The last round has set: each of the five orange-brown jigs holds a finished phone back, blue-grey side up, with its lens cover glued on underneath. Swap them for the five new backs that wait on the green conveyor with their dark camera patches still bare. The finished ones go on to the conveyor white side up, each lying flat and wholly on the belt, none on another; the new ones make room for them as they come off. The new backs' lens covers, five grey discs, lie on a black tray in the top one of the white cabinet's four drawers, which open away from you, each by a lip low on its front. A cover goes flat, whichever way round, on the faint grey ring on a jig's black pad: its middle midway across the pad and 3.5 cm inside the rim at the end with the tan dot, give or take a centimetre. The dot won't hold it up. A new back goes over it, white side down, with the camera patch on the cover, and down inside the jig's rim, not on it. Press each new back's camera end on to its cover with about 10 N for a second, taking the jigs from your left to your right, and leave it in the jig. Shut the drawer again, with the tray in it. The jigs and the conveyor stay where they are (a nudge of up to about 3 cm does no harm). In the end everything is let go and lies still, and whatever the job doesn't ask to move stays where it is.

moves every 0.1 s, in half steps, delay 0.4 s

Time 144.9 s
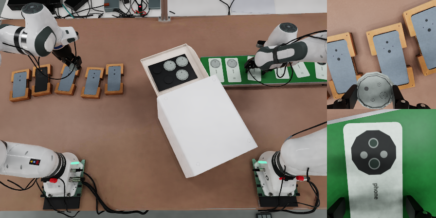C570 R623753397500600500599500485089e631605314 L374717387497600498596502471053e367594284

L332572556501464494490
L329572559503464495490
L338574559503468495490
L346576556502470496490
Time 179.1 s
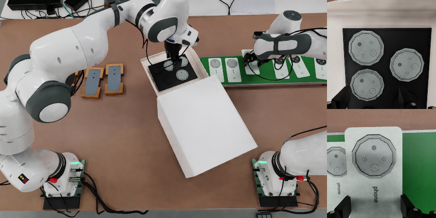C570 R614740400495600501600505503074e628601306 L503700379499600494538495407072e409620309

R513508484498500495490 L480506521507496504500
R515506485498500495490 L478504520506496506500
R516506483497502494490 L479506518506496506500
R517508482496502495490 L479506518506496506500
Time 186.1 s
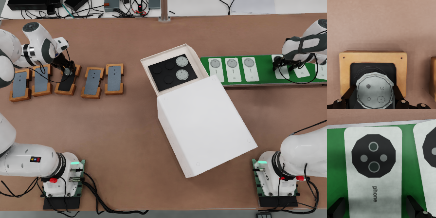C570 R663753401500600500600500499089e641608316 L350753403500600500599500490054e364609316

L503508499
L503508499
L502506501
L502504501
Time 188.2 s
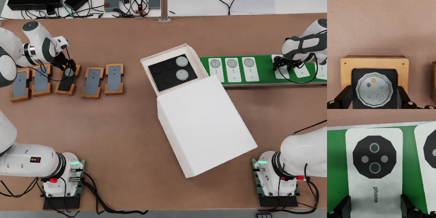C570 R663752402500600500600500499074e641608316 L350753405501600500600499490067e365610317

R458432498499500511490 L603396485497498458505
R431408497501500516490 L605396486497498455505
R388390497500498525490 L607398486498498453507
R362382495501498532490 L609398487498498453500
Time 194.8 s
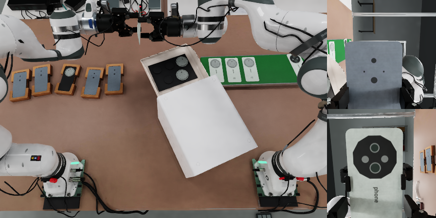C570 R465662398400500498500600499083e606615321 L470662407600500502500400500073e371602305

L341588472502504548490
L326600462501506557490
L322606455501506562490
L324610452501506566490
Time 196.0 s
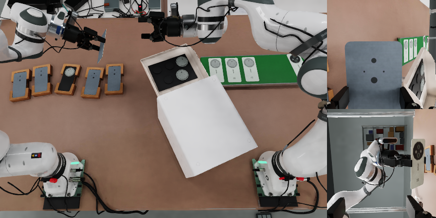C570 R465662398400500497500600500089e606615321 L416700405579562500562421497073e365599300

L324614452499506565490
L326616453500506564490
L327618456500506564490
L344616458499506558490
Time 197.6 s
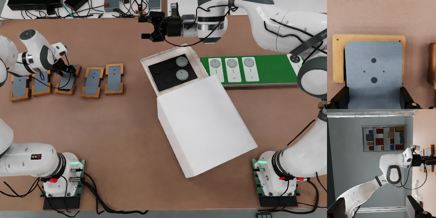C570 R465662398400500497500600499089e606615321 L350756396504600502600497491073e362607313

L490502481
L494506481
L498508483
L498510483
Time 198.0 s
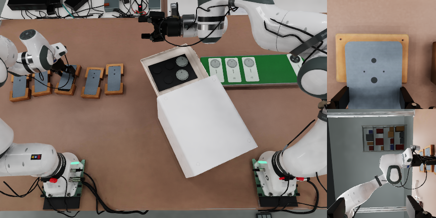C570 R465662398400500497500600500089e606615321 L349755396502600501600498490073e362607313

L497510485
L497510485
L496508486
L496506486
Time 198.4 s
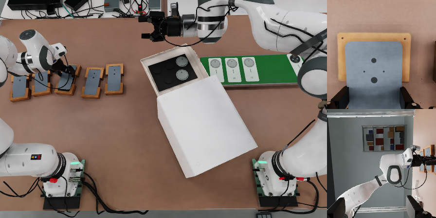C570 R465661398400500497500600500089e606615321 L348756396502600501600499490073e362607313

L495504488
L495504488
L497504489
L498502492
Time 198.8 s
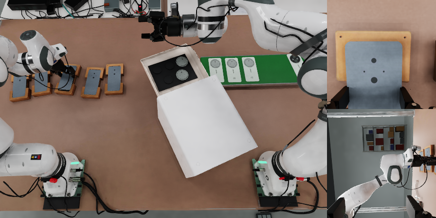C570 R465661398400500497500600500089e606615321 L348756395501600500600499490073e362607314

L498500495
hold
hold
hold
L500498500500500500514
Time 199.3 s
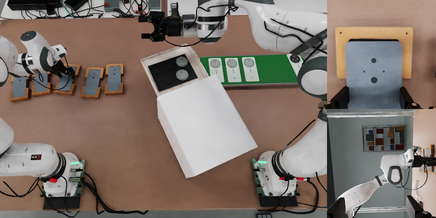C570 R465662398400500497500600500089e606615321 L348757394501600499599499490073e362607314

L500496500500500500512
L500496500500500500512
hold
L502488501
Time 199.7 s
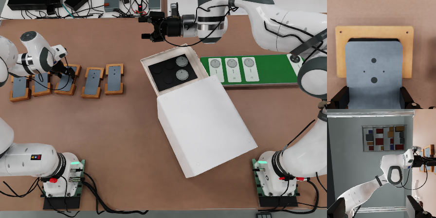C570 R465662397400500497500600499089e606615321 L348757394501600499599499490073e362607314

L502480501
L502470508500500500489
L503462515499500502489
L504470531499500502469
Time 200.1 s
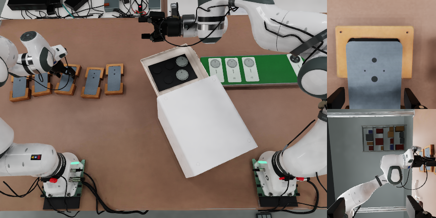C570 R465662397400500497500600500089e606615321 L348757394501600499599499490085e362607313

L506480548500500500479
L505492555498500499463
L505504555498500499480
L503512545496500498475
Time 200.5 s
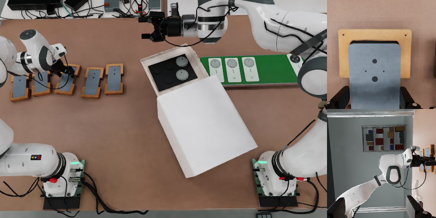C570 R465662397400500497500600500089e606615321 L348754395500600500599500490074e362607312

L503518533496500498490
L502518522496500498484
L503516515496498498492
L505512512498498499486
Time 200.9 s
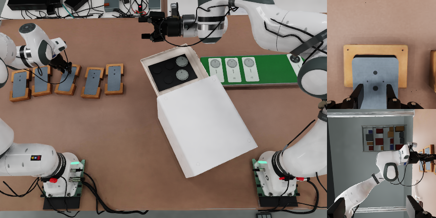C570 R465662397400500497500600500089e606615321 L349751401500600501599500490036e363607313

L505510512498500499492
L503510511498500499485
L504510509498500499492
L503510506498500499490
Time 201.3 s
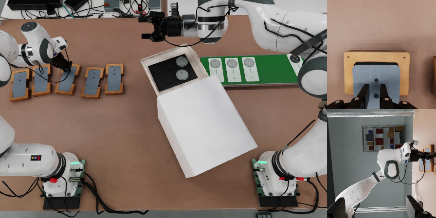C570 R465662397400500497500600500089e606615321 L348752403499600500599501490019e363608315

L503508504
L504506502
L503504499
L503504499
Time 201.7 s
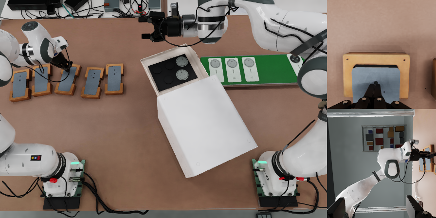C570 R465662397400500497500600500089e606615321 L349753404499600500599501490003e363609316

L501504498
L501506498
L501508498
L500512500
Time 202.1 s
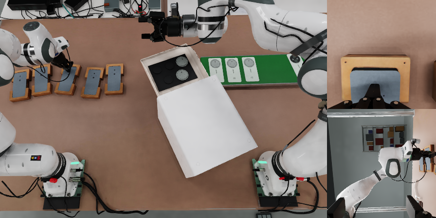C570 R465662397400500497500600500089e606615321 L349755405499600499599501490001e363610318

L500516500
L500520500
L500522500
L500522500
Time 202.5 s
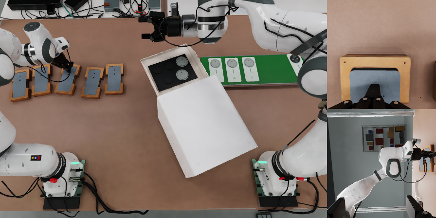C570 R465662397400500497500600500089e606615321 L349755404499600499599501490001e363611318

L500522500
L500522500
L500522500
L500522500
L500522500
L500522500
L500522500
L500524500
L500524500
L500524500
L500524500
L500524500
L500524500
L500524500
L500524500
L500524500
L500524500
L500524500
L500524500
L500524500
L500524500
L500524500
L500524500
L500524500
L500524500
L500514500
L500506500
L506484497501498498514
L514462494
L539454482501498498518
L563448468501498498505
L590458450503498499526
L610470434502498501522
L619480421502498501540
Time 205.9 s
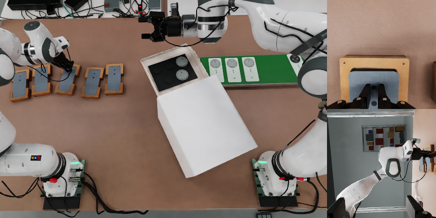C570 R465662397400500497500600500089e606615321 L350754405500600499600500490015e363610317

L620486419502498501529
L608492424504498500540
L598496430504498500531
L571508443504498500525
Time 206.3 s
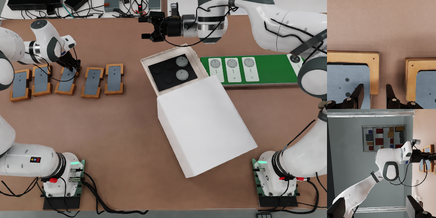C570 R465662397400500497500600500089e606615321 L363751402500600498600500492039e367607313

L549520454504498500512
L521524468506498501507
L504524480
L496518486
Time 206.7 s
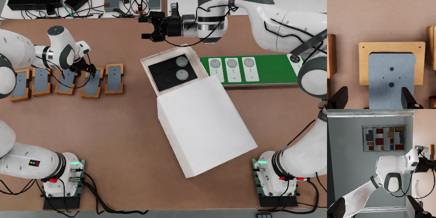C570 R465662397400500497500600500089e606615321 L382752393500600497600499494081e372605310

L494512490
L495506493
L495502493
L495500493
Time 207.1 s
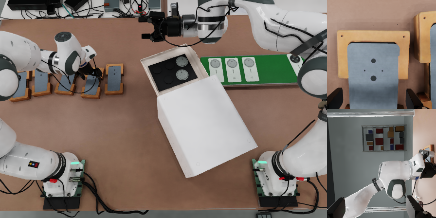C570 R465662397400500497500600500089e606615321 L387755389500600498600499495090e374605309

L495500493
L495502493
L495502493
L496502495
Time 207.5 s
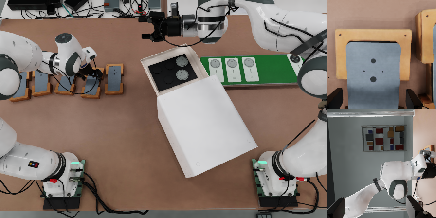C570 R465662397400500497500600500089e606615321 L387756389500600498600500495090e374605310

L496502498
L496502498
L496504498
L496504498
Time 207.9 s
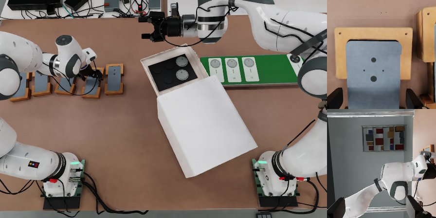C570 R465662397400500497500600500089e606615321 L387757388500600500600500495090e374605310

L497504501
L497502501
hold
hold
hold
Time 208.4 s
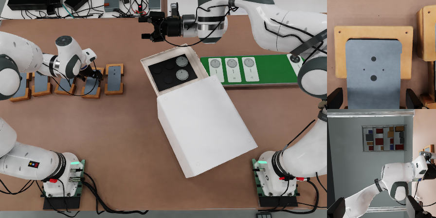C570 R465662397400500497500600500089e606615321 L387758388500600500600500495090e374605310

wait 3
L497502501500500500491
L497500501500500500491
L497500501500500500487
L497500501500500500495
L499502502500500500495
L499506502
L499510502
L499512502
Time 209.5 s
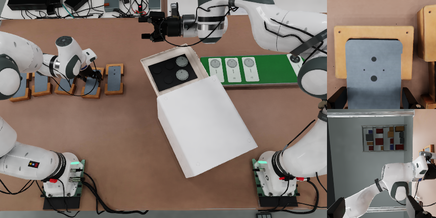C570 R465662397400500497500600500089e606615321 L387758388500600500600500495078e374606311

L501510503500502500490
L501508503500502500490
L501502503498502499491
L502496501498502499492
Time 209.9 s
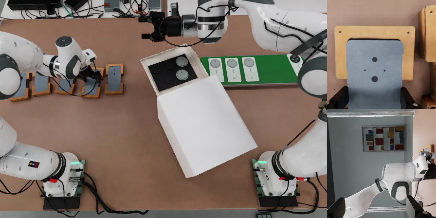C570 R465662397400500497500600500089e606615321 L386758388500600500600500495076e374606311

L502478501498502499492
L502460501498502499492
L502436501
L501414498
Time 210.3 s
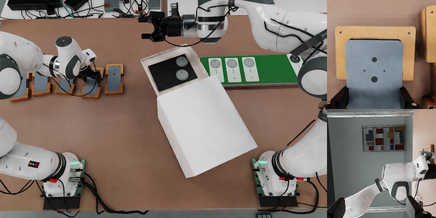C570 R465662397400500497500600500089e606615321 L386758388500600500600500495073e374606311

L505398498
L509390496498502495490
L530384500498500483490
L549380501497500471490
L584370508497500451490
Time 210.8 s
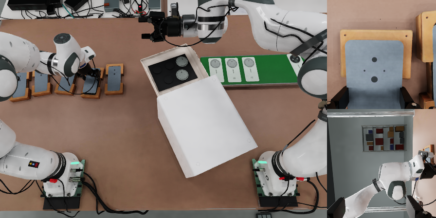C570 R465662397400500497500600500089e606615321 L386753389500600500600500495073e373604307

L610362515497502437490
L629352521499502425490
L643346526500502419490
L649344527502502415490
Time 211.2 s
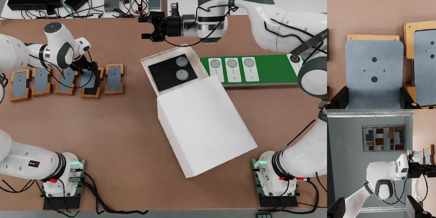C570 R465662397400500497500600500089e606615321 L389738390508600500600492497073e371599298

L651342530503502413490
L655340532503502413490
L654338534503502413490
L655338537504502412490
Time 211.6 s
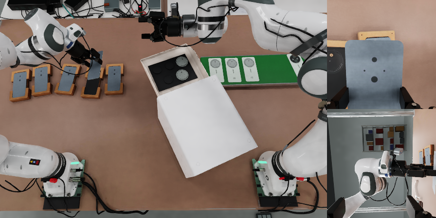C570 R465662397400500497500600500089e606615321 L404721393537593499593463499073e369596292

L653338540504500412490
L651344544506500412490
L647348546506500412490
L640364543507500422490
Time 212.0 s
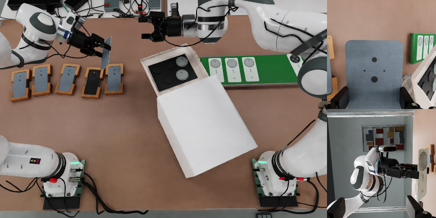C570 R465662397400500497500600500089e606615321 L427697397576565500565424502073e369596292

L631378540507500431490
L615404534508500447490
L603422528507500461490
L579440522508500472490
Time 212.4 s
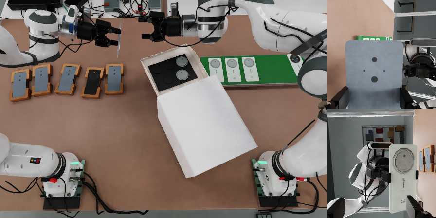C570 R465662397400500497500600500089e606615321 L448677401596529502529404504073e369598296

L559452518508500481490
L537460515507500486490
L527464514508498489490
L522466514508498489490
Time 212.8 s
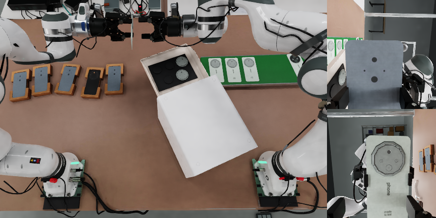C570 R465662397400500497500600500089e606615321 L462667404600508503508400504073e371600301

L521466511508498489490
L523468512508498489490
L523468512508498489490
L523474508505500491490
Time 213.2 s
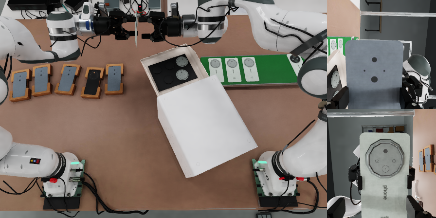C570 R465662397400500497500600500089e606615321 L466666405600505502505400504073e372601303

L518484505504500493490
L512492502
L508496502
L506496501
L506496501
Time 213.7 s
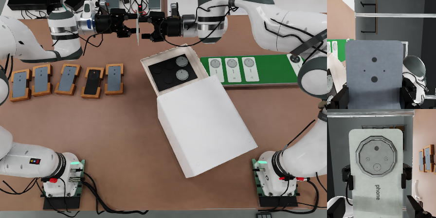C570 R465662397400500497500600500089e606615321 L469662406600501503501400501073e373601304

L506496501
L504496500
L504498502
hold
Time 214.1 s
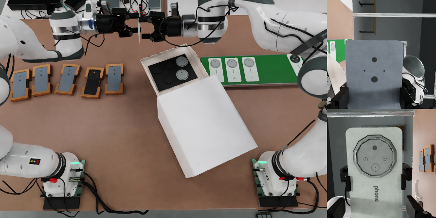C570 R465662397400500497500600500089e606615321 L470662406600500503500400501073e373602304

hold
hold
hold
hold
hold
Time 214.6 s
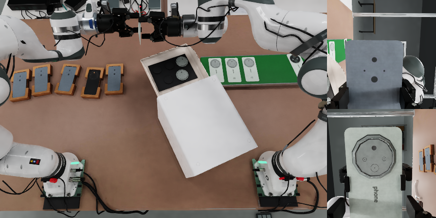C570 R465662397400500497500600500089e606615321 L471662406600500503500400501073e373602304

hold
R500500500500500500476
R500500500500500500476
R499500502500500500477
R500500500500500500491
R498500499500500500492
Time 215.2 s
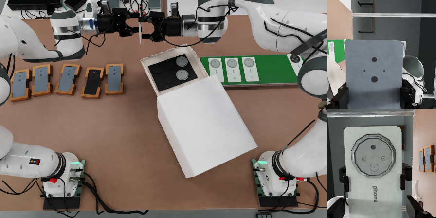C570 R465662397400500497500600500089e606615321 L471662406600500503500400501073e373602304

R497500501500500500492
L499498497500500500517
L498498499500500500517
R509502500 L498498499500500500517
R520502501 L498498499500500500505
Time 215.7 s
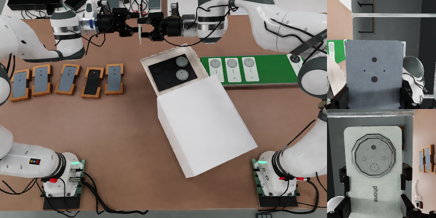C570 R465662397400500497500600499074e606615321 L471662406600500503500400501073e373602304

R556508500499500493490 L503502495502504505500
R590512498500500487490 L507504490502506508500
R635520493501498476490 L519510481509512521500
R669526483502496467490 L529520470513518532500
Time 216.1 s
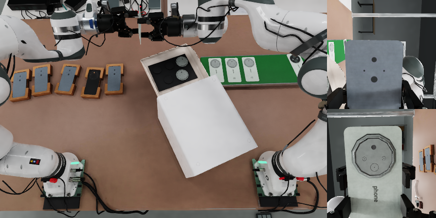C570 R465662398400500497500600499074e607615321 L471662406600500503500400500090e373602304

R693534478500496457490 L544528460520524547500
R706538471498498452490 L552530453523528555500
R706544466498498449490 L557528449526530561494
R702548465497498446490 L557528449529530565494
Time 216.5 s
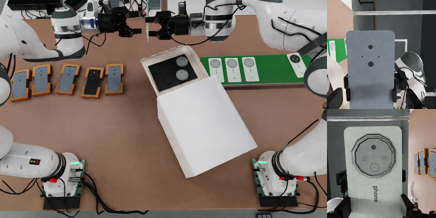C570 R473663401400503499503600500073e610613320 L472661406600501501501400499090e374602304

R698556464496498448490 L555528448531530566493
R691560468496498448490 L553528451532530564500
R689568469495500450490 L552530453530530563500
R685574471497500451490 L550532456530530563500
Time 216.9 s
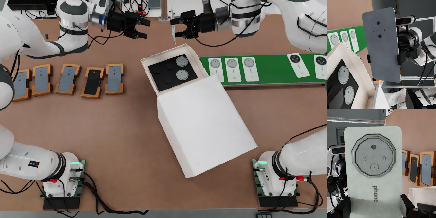C570 R504670402404526499526596502073e618602307 L482667398595529487526405483086e377602303

R682582472496500452490 L552534462532530564500
R680586473494500452490 L555536468532530563500
R677590474494500452490 L558538472532530563494
R674592475494500452490 L559538475530530563493
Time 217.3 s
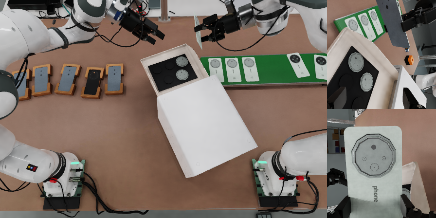C570 R532679401413550499550587503073e622597297 L492671387577560478550422461082e382602301

R672592478497500451490 L556538475530530563492
R673594481497502451490 L556536480530530563500
R672594483499502450490 L552540487530526559500
R672594483498502452490 L549542492527522555500
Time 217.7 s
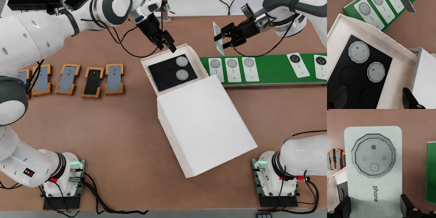C570 R559693400428569499569572503073e625596294 L501675378549584479561449440079e390604301

R671596484498502452490 L538550504526516545500
R672596487498504452490 L527556512522512539500
R670600491498504452490 L513564523517506527500
R669604492497502451490 L501568528514502521500
